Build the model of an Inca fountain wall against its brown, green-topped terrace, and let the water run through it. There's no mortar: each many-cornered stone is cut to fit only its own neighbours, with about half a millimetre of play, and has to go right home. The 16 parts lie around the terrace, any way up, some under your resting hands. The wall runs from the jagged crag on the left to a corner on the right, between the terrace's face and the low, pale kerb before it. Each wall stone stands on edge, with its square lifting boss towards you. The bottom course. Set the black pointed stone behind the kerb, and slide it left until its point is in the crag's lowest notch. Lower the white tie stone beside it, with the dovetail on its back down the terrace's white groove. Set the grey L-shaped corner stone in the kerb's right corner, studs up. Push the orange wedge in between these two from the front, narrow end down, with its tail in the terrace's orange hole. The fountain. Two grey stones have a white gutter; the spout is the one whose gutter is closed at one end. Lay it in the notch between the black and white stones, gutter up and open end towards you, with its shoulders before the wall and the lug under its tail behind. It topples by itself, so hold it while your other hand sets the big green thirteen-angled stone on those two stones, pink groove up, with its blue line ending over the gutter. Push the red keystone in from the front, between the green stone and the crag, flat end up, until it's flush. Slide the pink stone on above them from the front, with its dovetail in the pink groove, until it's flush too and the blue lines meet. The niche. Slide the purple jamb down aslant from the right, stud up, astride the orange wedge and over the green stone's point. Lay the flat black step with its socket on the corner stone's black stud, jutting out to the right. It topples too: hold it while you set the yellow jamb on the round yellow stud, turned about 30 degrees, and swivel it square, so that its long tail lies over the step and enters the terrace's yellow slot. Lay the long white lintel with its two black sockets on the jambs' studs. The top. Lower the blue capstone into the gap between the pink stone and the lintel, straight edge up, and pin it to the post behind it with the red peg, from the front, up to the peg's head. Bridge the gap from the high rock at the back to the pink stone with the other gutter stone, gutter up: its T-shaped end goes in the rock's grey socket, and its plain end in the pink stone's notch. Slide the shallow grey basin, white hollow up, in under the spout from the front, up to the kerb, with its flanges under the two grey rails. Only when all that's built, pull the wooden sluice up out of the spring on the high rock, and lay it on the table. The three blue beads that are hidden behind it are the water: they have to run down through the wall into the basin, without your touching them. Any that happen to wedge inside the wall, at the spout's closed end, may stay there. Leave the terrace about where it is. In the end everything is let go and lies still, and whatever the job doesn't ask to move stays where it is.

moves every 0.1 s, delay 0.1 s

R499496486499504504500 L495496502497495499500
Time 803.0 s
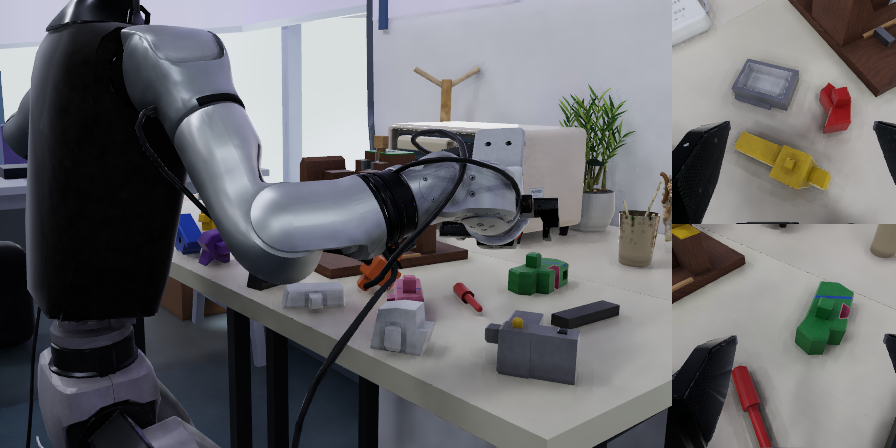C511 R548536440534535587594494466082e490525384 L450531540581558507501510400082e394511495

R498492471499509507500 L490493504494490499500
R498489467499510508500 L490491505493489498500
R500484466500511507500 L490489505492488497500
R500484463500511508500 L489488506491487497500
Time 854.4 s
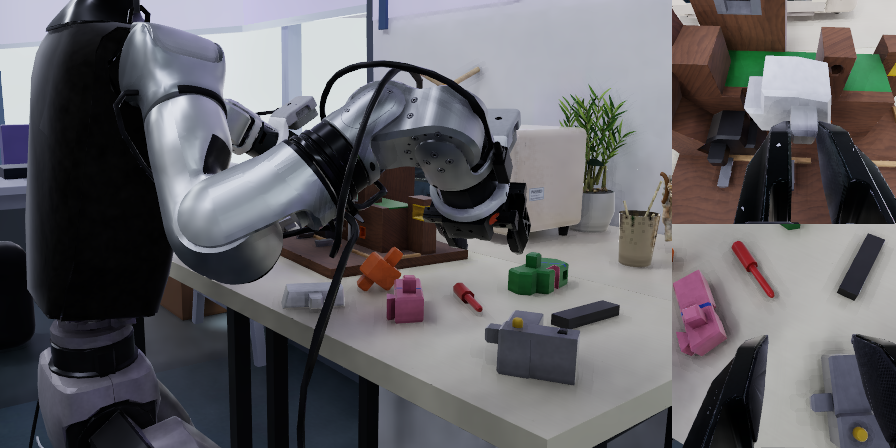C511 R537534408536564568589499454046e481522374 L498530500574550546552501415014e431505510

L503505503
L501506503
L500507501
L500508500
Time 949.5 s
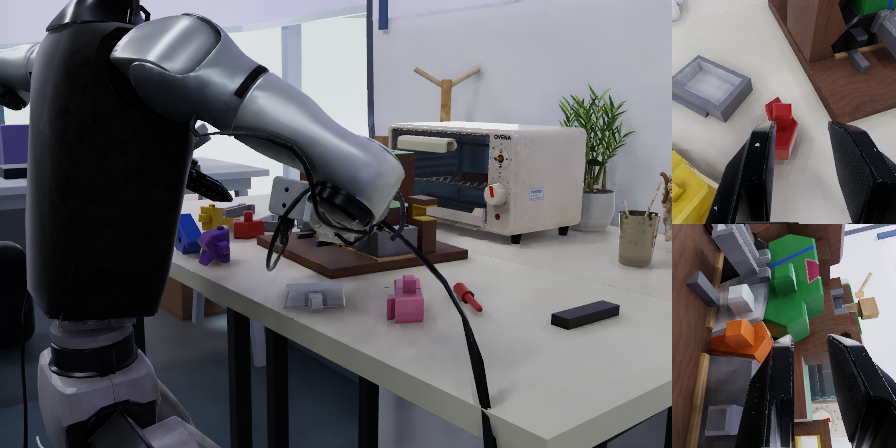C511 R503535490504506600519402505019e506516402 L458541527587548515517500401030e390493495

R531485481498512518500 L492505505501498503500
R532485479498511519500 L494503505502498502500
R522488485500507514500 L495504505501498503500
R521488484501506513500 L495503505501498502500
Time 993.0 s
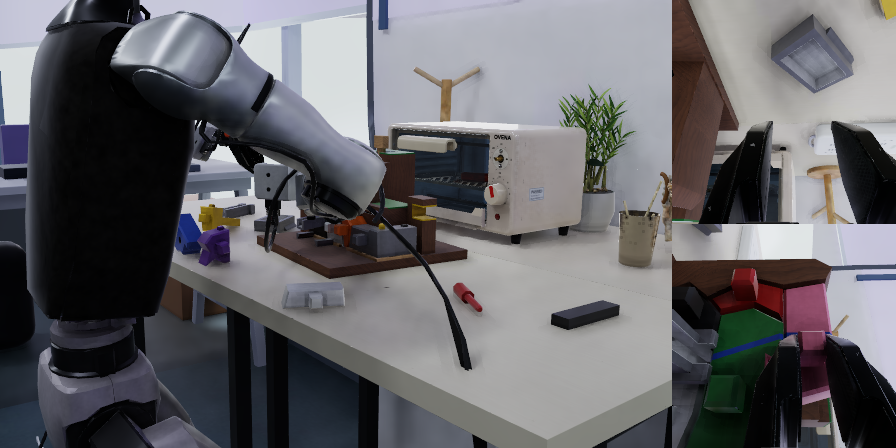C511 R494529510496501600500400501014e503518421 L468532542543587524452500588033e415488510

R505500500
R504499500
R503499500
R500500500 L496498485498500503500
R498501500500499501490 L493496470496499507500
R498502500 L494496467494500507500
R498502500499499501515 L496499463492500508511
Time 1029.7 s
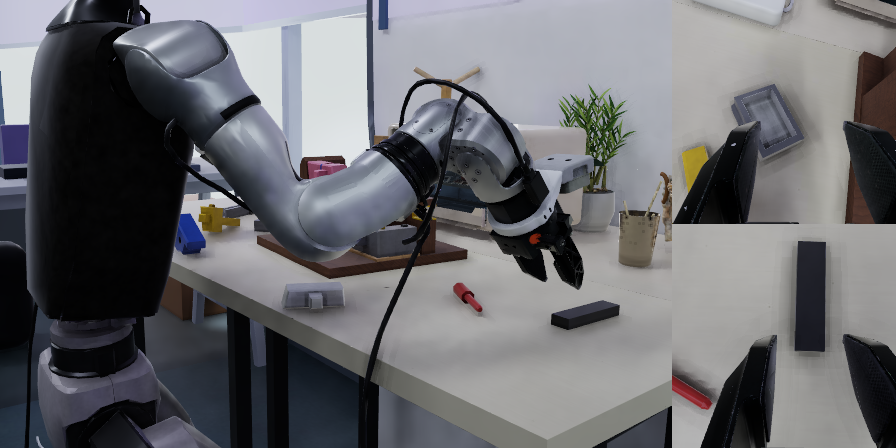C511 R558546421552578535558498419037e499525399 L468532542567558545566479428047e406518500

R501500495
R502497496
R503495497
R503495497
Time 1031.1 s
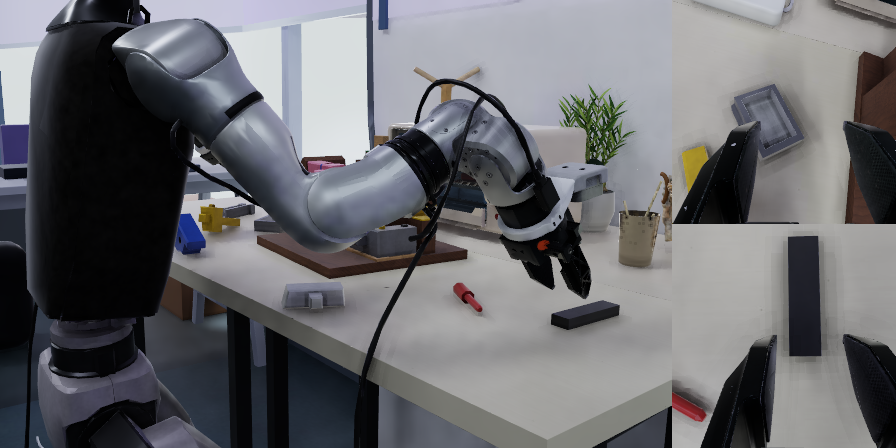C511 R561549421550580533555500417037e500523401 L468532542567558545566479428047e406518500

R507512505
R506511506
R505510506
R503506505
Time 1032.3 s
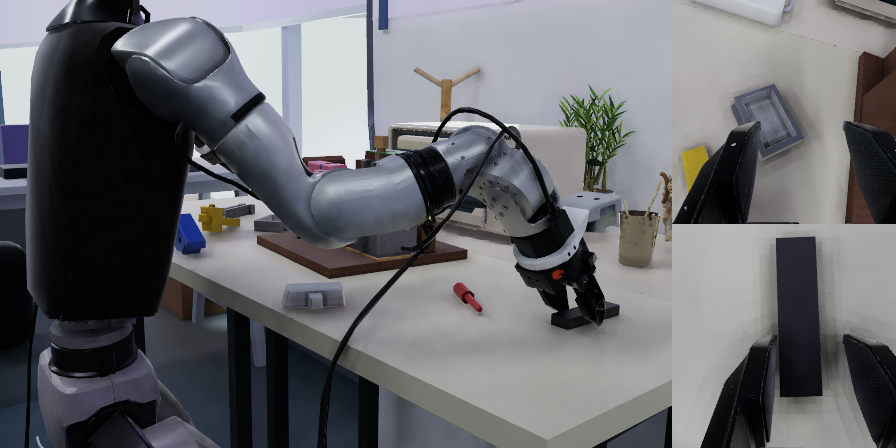C511 R565556423551580532554499416037e501524406 L468532542567558545566479428047e406518500

R499501504
R499501504
R500500503
R500500502501499500472
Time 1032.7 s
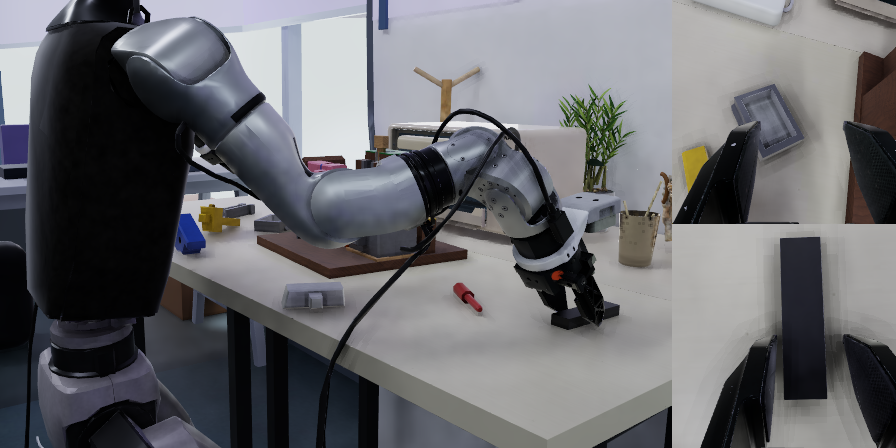C511 R565556423551580532554500416037e501524406 L468532542567558545566479428047e406518500

R500500502500499500472
R500500501500500500484
R500500500500500500489
R500500500500500500489
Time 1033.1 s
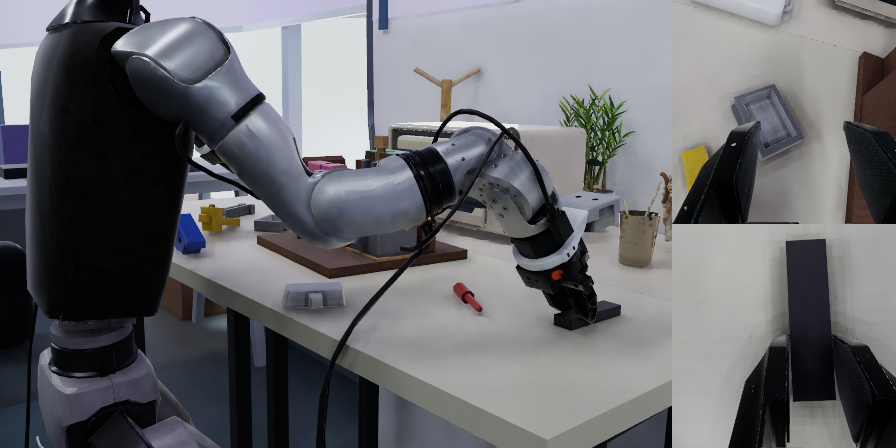C511 R565556424551579533555500416022e501524406 L468532542567558545566479428047e406518500

R500500500500500500489
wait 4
R493487497503497499490 L500498496497503496500
R487473494506495499490 L500496492493507493500
R485467494507494498490 L500495492492508491500
R483464495509493498490 L500495487492508491500
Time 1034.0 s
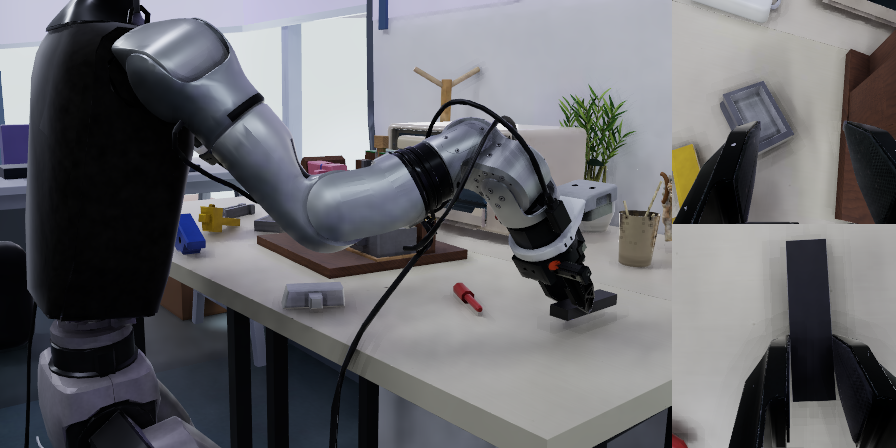C511 R563551422551578537557502418022e500524402 L468531540572557539562473426047e405518499

R480465494511492499490 L501496481491508491500
R480465493511493499490 L501496479492508491500
R479466493513492498490 L503496468490511489500
R478468491514491498490 L502497460488512487500
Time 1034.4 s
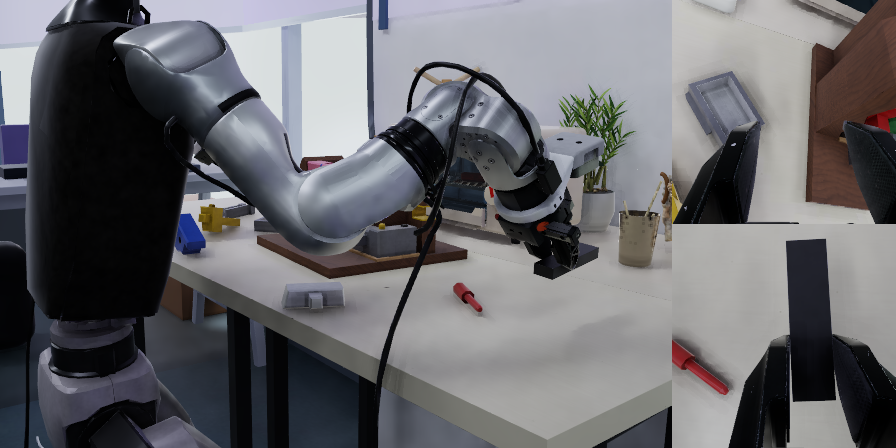C511 R557539420548572550564510424022e499522394 L468530535581553527551460424047e402518497

R484476492511493498490 L502497467491509490500
R497492497504499499490 L502497466491509490500
R507508501498503500490 L502498462491510490500
R510513501495505501490 L502500465491509491500
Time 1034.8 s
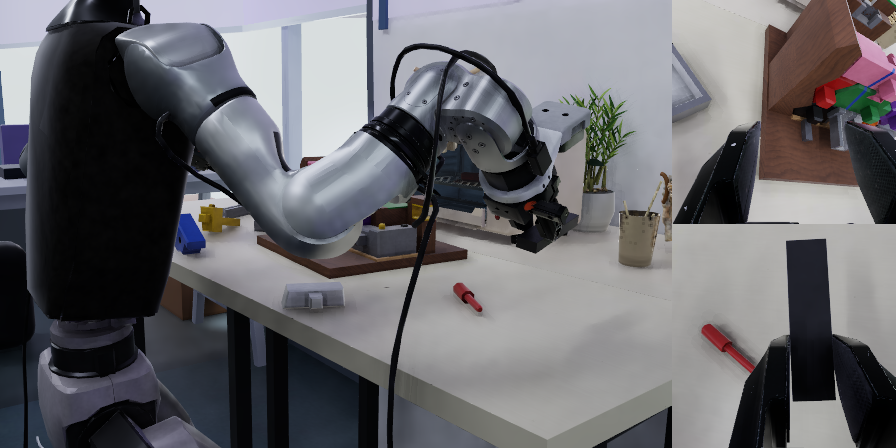C511 R552533419545565560569517430022e498522390 L469530523589545513538447424047e400521492

R511518501493506502490 L502499463491510490500
R513520501492506502490 L502501460489511489500
R510518500494505502490 L501502467491509491500
R511519500493505501490 L501503470492510491500
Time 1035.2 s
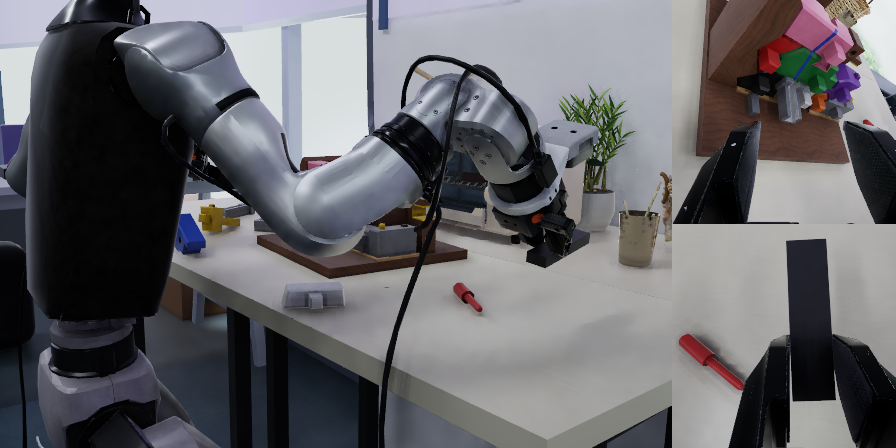C511 R556538421547570554565513426022e499522394 L469530511594534498522434428047e398525486

R513521501492506501490 L501505469490511489500
R516525503491507501490 L500508471487513488500
R516526502490508502490 L500508477487514487500
R516527501490507502490 L500507488491509492500
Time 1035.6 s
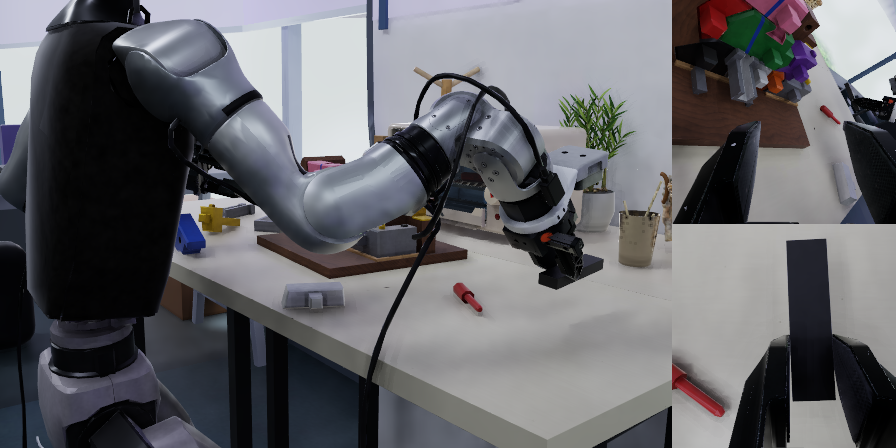C511 R560545423549575545561507421022e500523399 L470531502596520482503425434047e397528481

R516527501490507502490 L499506494494504497500
R507515502495498506490 L499503497
R498503503500490510490 L500502497
R488495504503485514490 L500502497
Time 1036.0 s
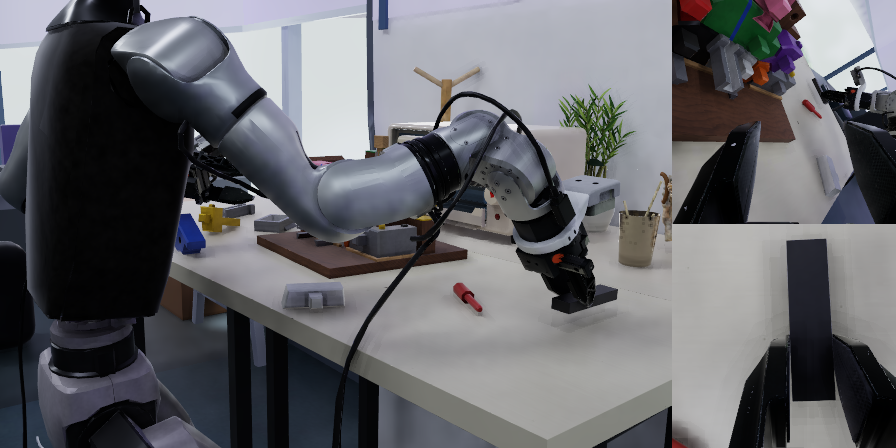C511 R565551425547580537558503419022e503521404 L470532500596514476496421438047e398528481

R482496510505483516490 L500502497
R476498512506483517490 L499501498
R473499512506483517490
R469498512506484517490
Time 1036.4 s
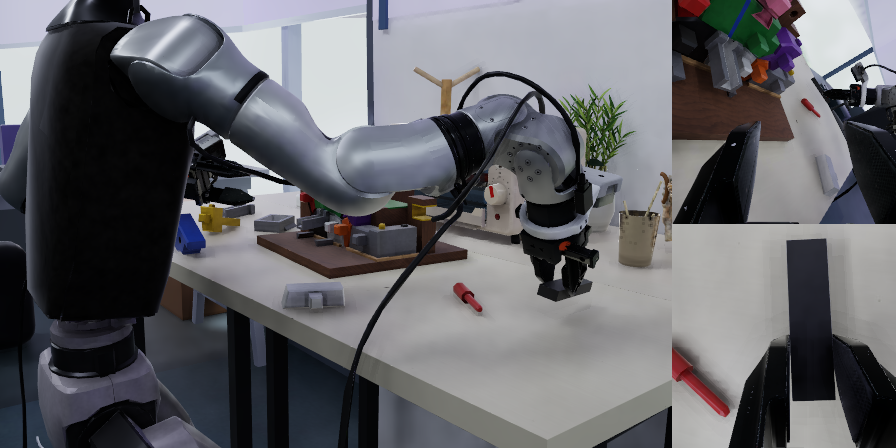C511 R559549428525584549570519432022e507514402 L470532499596514475496421439047e398528481

R467497512506485517490
R463496512507486518490
R461494512507486519490
R458492511508487518490
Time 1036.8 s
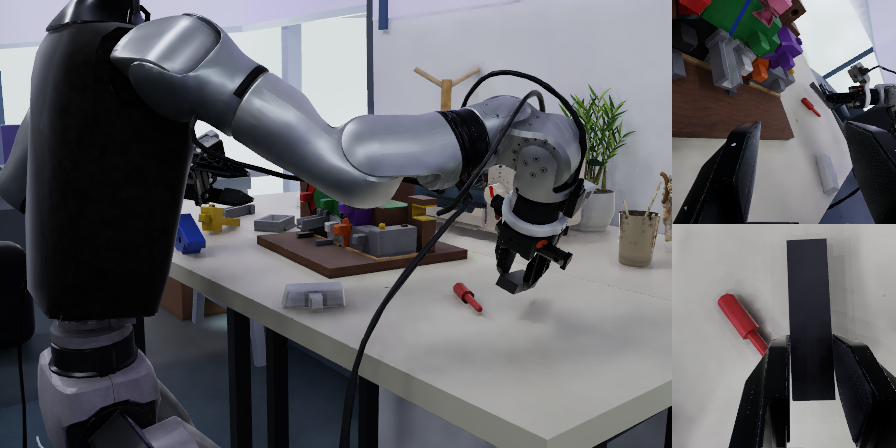C511 R548548432498582557576539447022e508512400 L470533499596514475496421439047e397528481

R457492510507488518490e498495484
R467493508506492513490
R466493510507492514490
R464492509507493514490
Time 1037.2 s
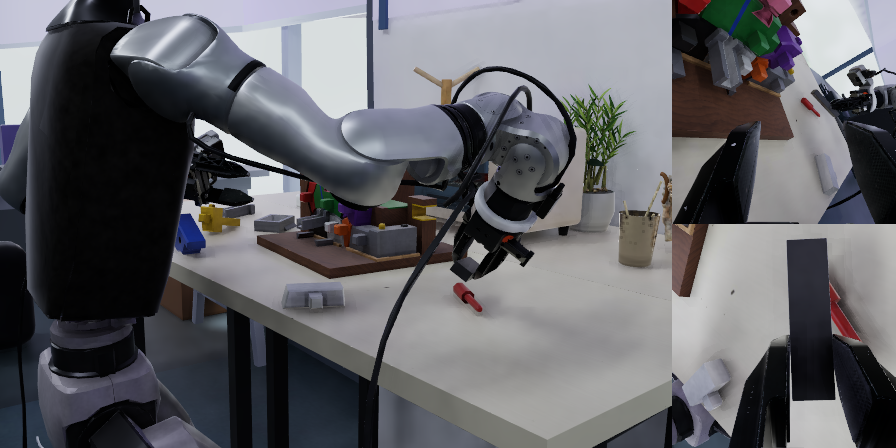C511 R535546436476576561574555460022e507511396 L470533499596514475496420439047e397528481

R468491507507493513490
R466489508507494513490
R464487508508494514490
R464487507507494513490
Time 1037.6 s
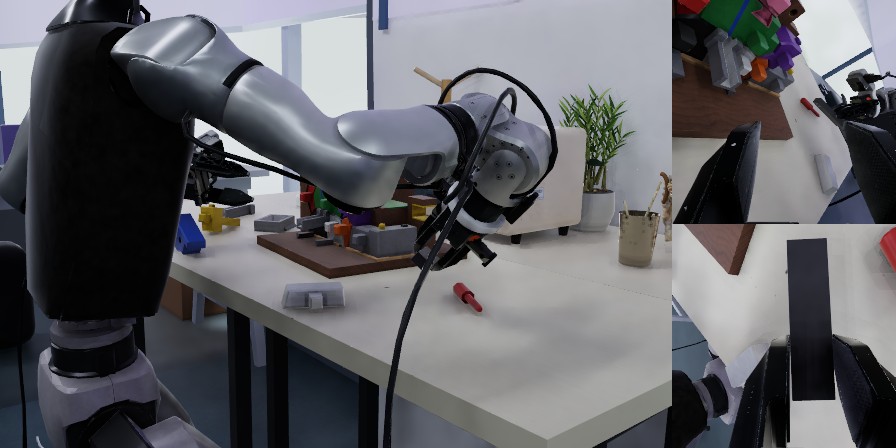C511 R524544439460567563568568471022e506511393 L470532499596514475496420440047e397528481

R464485508508495513490
R463483509509495513490
R464482510510496513490
R464480512511496512490e494507494
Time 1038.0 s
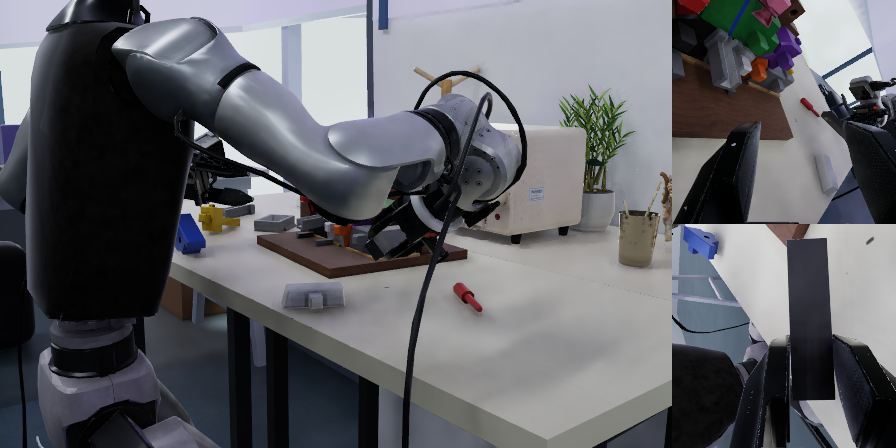C511 R510541441446555563558579481022e504513391 L470532499596514475496420440047e397528481

R464479512511497512490e494505493
R462477512512497513490
R475482508509498509490
R476480510511499509490
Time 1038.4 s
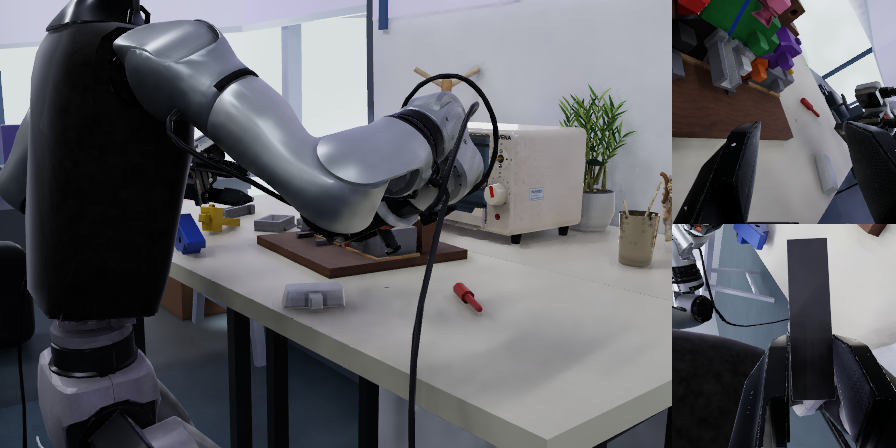C511 R498536445436541565548587492022e502516389 L470532499596514475496420440047e397528481

R474480514512501508490
R466476517515500511490
R476479512512500508490
R481479516513503506490
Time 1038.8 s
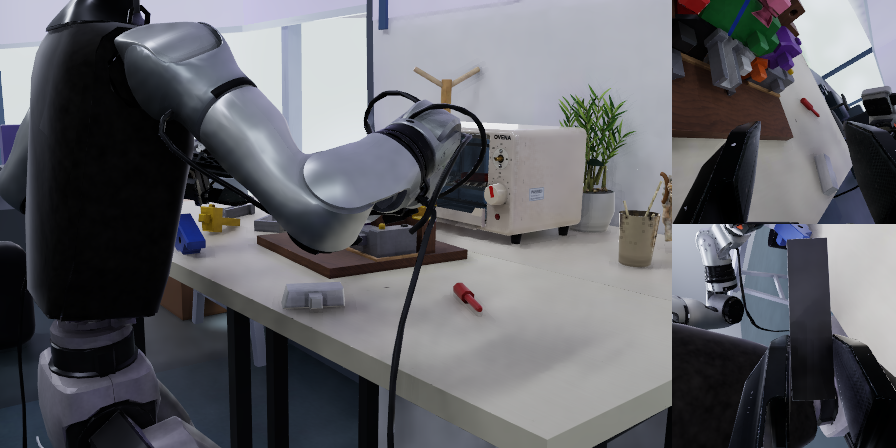C511 R488531450432528568541591503022e499519389 L470532499596514475496420440047e397528481

R481480522515507504490e489508493
R481479522516507505490e490505491
R489482523516510502490
R496484527517514501490
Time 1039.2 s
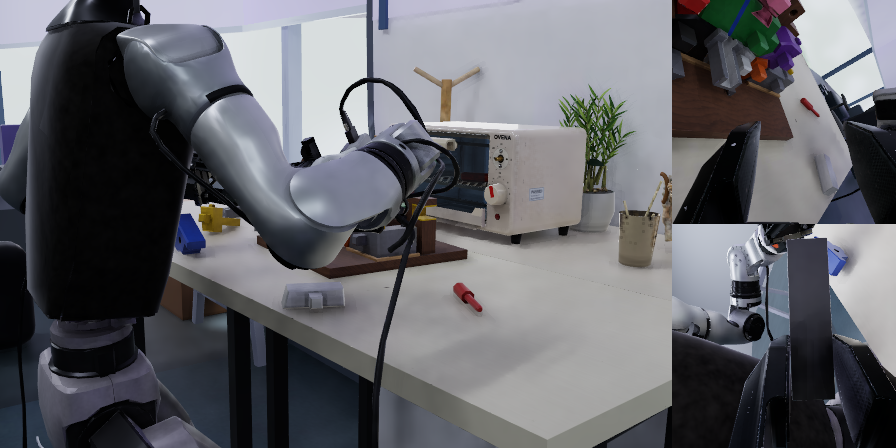C511 R481527456435516575539591514022e495523388 L470532499596514475496420440047e397528481

R505487527516518499490
R514491524514521497490
R523495518512523496490
R526498515510524496490
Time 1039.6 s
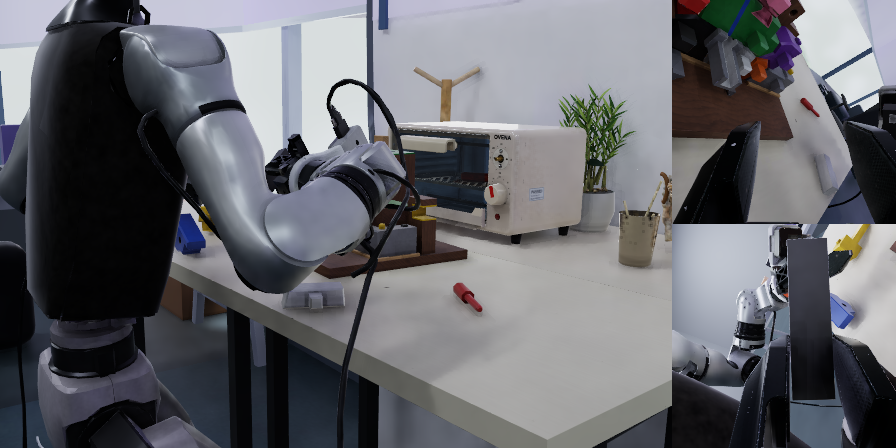C511 R481524465450503587544587522022e489529389 L470532499596514475496420440047e397528481

R527502509508524497490
R525503505507521498490
R522504501505518499490
R517504500504514500490
